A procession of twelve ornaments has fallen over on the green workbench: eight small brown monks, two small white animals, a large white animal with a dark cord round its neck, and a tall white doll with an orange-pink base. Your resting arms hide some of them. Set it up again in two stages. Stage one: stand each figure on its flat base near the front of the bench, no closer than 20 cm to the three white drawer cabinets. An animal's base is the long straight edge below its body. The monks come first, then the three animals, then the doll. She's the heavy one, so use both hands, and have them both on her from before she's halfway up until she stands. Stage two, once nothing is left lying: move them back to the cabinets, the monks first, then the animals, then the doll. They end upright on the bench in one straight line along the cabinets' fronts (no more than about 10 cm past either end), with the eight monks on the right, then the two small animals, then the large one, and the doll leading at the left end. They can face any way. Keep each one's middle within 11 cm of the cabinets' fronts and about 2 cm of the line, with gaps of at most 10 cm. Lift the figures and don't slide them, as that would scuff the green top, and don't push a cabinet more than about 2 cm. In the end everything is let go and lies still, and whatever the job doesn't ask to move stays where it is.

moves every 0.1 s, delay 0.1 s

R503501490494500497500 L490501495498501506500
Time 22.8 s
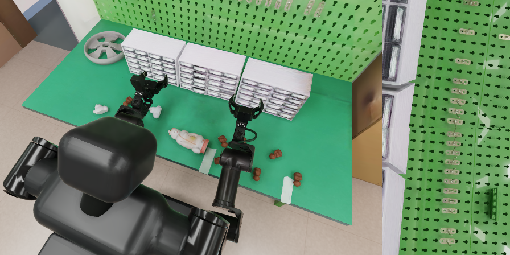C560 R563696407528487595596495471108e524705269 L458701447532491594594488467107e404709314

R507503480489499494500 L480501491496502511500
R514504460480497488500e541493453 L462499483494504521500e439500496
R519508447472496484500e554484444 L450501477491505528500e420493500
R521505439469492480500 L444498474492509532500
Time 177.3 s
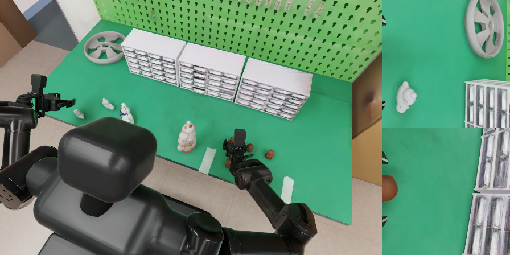C560 R552752375509562578599500488058e567673259 L349715414528564571593499464081e347691296

R499503505
R499501502500499500460
R499501501500499500460
R499502500499500500460
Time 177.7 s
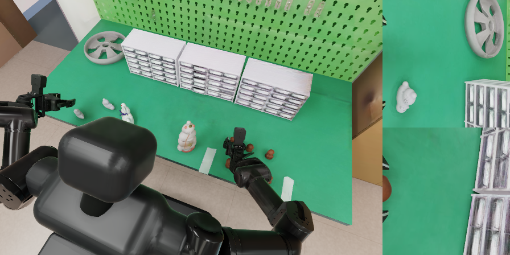C560 R552753377509561578599500489036e567674261 L349715414528564571593499464081e347691296

R499502500499500500465
R499502500500500500465
R499502499500500500465
R499495499
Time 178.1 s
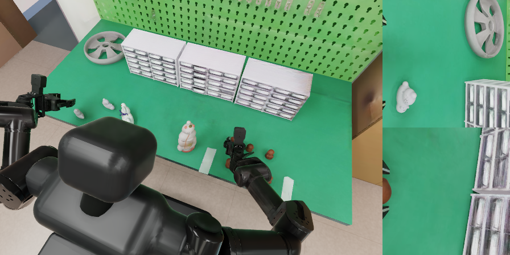C560 R552753377509561578599500488036e567673261 L349715414528564571593499464081e347691296

R499487499
R501482500
R503479502
R502487501
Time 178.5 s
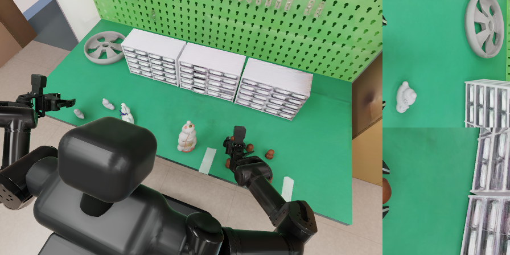C560 R551748376509562578599500489036e568672260 L349715414528564571593499464081e347691296

R502493502
R502498501
R502498501
R501498501
R501498501
R501498501
hold
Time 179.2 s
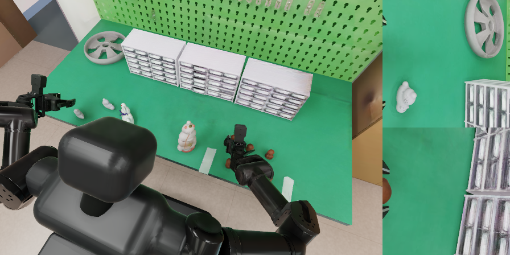C560 R552746377509562578599500489036e568671260 L349715414528564571593499464081e347691296

hold
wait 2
R495497510
R491494521500499500490
R481490540501497500490
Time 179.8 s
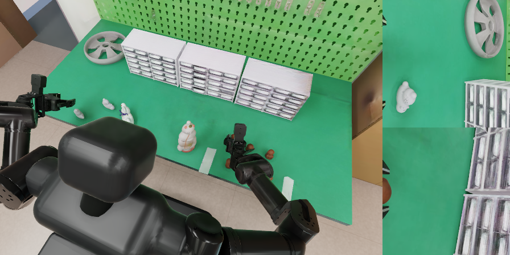C560 R550746380509562578599499489036e567672264 L349715414528564571593499464081e347691296

R476490552501496500490
R470490560501496501490
R471493561501497501490
R470498560501496501490
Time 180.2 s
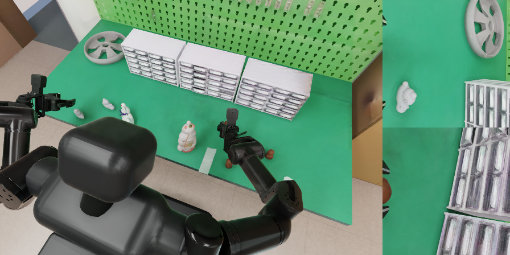C560 R542744401506562578600500493036e559675281 L349715414528564571593499464081e347691296

R470502559501496500490
R473510551501497500490
R474515544500497500490
R484518525
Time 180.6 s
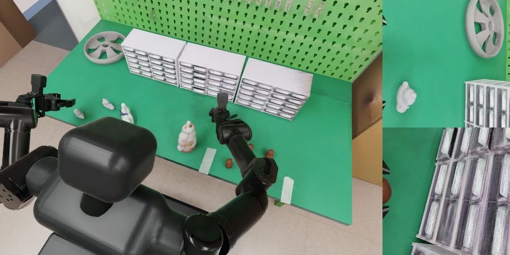C560 R533748421502562578600500498036e545676298 L349715414528564571593499464081e347691296

R490516511
R496513502
R497510499
R497505500
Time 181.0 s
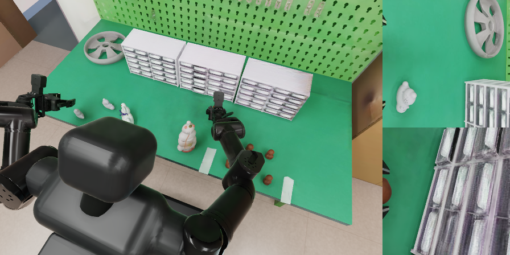C560 R531752424502562579600500498036e537677304 L349715414528564571593499464081e347691296

R498503499
R497502499
R497502499
R498503499
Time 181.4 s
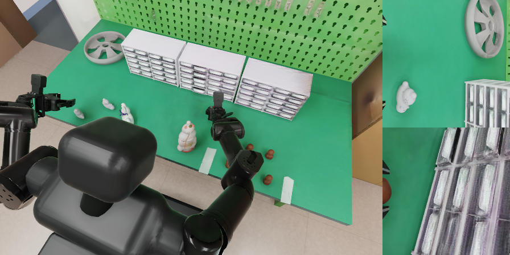C560 R530752424502562578600500498036e536677304 L349715414528564571593499464081e347691296

R499502499
R499502499
hold
hold
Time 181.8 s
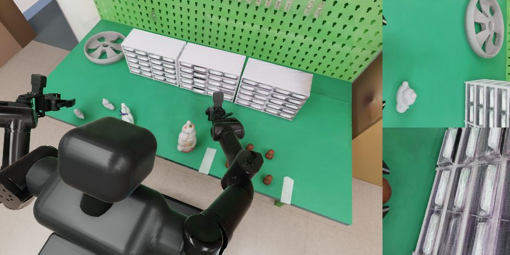C560 R530753424502562578600500498036e536678304 L349715414528564571593499464081e347691296

hold
hold
R500500500500500500519
R500500500500500500519
R500500500500500500516
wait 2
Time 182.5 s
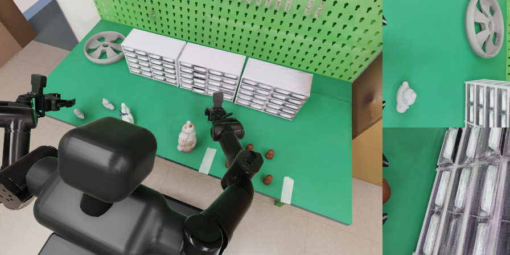C560 R530753424502562578600500498053e537678304 L349715414528564571593499464081e347691296

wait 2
R500495496
R500489492
R503482480
R505476470
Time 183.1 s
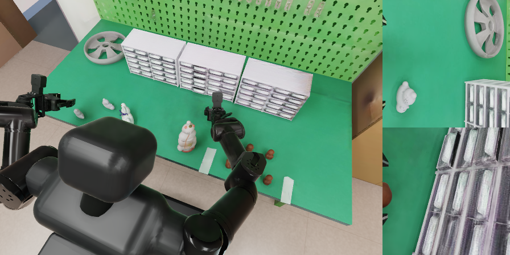C560 R529748421501562579600500498053e543677298 L349715414528564571593499464081e347691296

R511480454500498500500
R514485442
R520493433499498500500
R518495431499497500500
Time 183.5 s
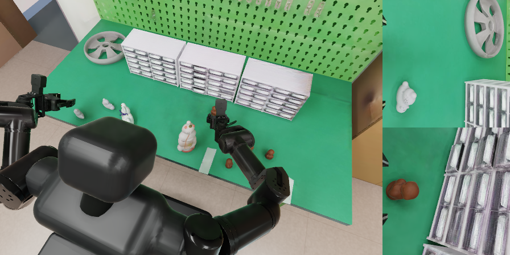C560 R532741400498561579600500502053e559674281 L349715414528564571593499464081e347691296

R520497431500498500500
R519499430499498500500
R518503428498497499500e523470445
R518502430499497499500e518467448
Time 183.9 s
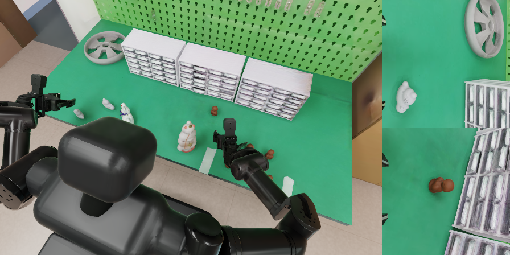C560 R538739373494561579600501506053e570666258 L349715414528564571593499464081e347691296

R519504430499498499500
R519505430499498499500
R516510431498498500500
R516512435498498500500
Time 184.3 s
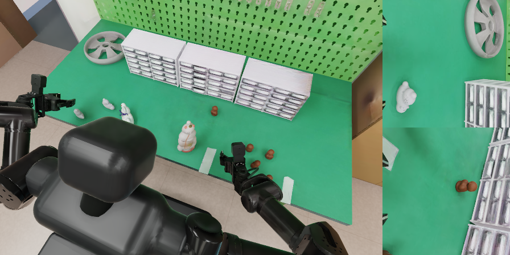C560 R544740347491560580599500511053e574655240 L349715414528564571593499464081e347691296

R511513458
R507513479
R502506494
R501503497
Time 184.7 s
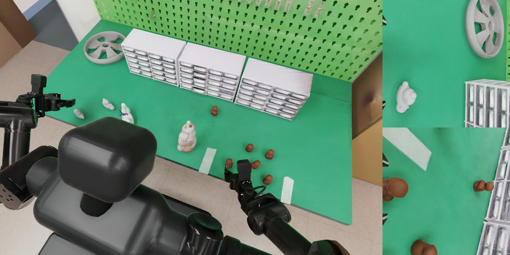C560 R546744336490561578599500512053e574650234 L349715414528564571593499464081e347691296

hold
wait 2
R499506507
R497512514500499499500
R495517522
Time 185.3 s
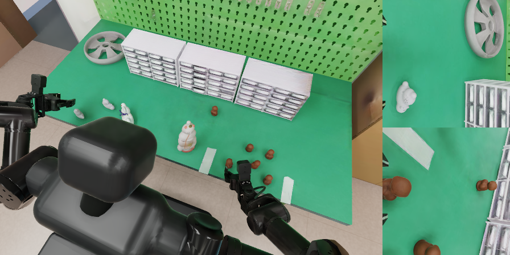C560 R546747337490562578599500513053e574653236 L349715414528564571593499464081e347691296

R496518528
R496513523
R497508516
R499504509
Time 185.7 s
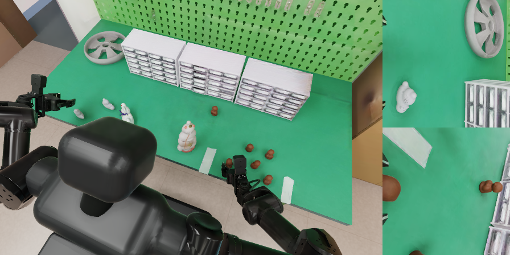C560 R545753345490562578599500513053e573660241 L349715414528564571593499464081e347691296

R500501506
R501499503500500500460
R501499502500500500460
R501499502500500500460
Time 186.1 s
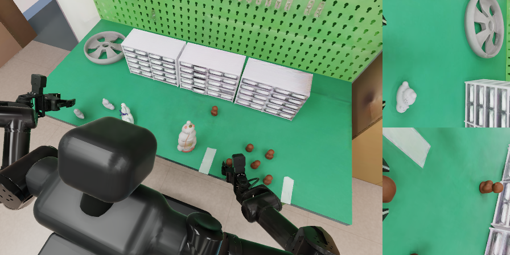C560 R544753346490562578599500513036e573661243 L349715414528564571593499464081e347691296

R501499502500500500465
R501499501500500500465
R500499501500500500465
R500492501
R500485501
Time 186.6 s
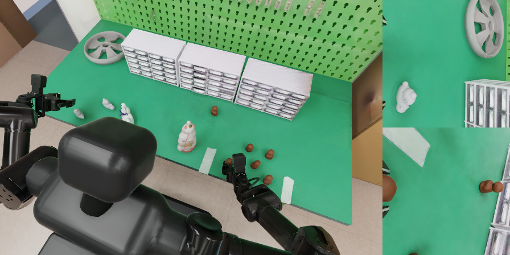C560 R544753347489562578599500513036e573660242 L349715414528564571593499464081e347691296

R502482501
R502482500
R502489500
R502495500
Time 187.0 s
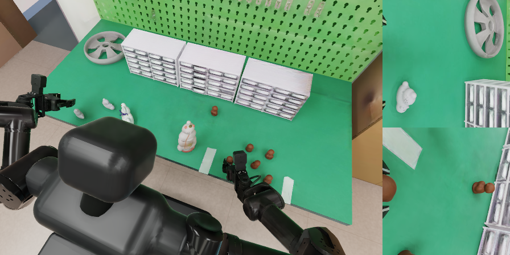C560 R544746347490562578599500513036e574657241 L349715414528564571593499464081e347691296

hold
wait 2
R500497512500502500490
R501495525500504500490
R500491547500507500490
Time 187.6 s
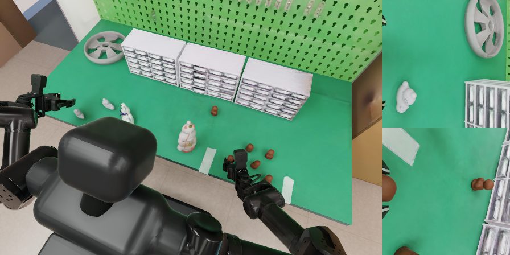C560 R545746351492562578600500510036e573659245 L349715414528564571593499464081e347691296

R500490561500509500490
R497488570502509500490
R497491571502509500490
R497495570501509500490
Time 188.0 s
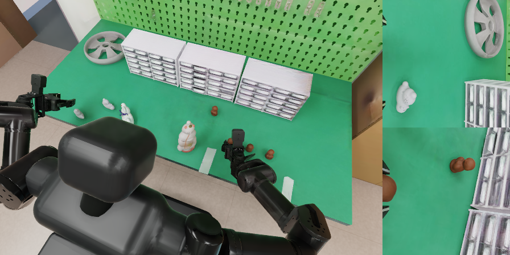C560 R547744375504563577600499495036e569667261 L349715414528564571593499464081e347691296

R497496570502509500490
R497499570502509501490
R497503569501509501490e465509562
R496507563501508500490e460506559
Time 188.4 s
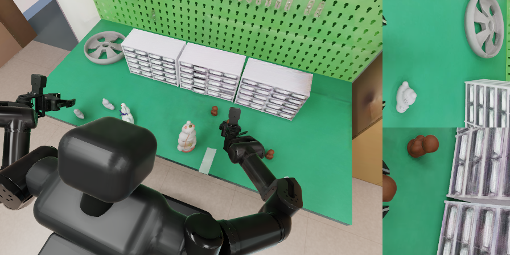C560 R548745402515563576598500481036e559674282 L349715414528564571593499464081e347691296

R496509558502507499490
R495515535501504500490
R493518516
R497514504
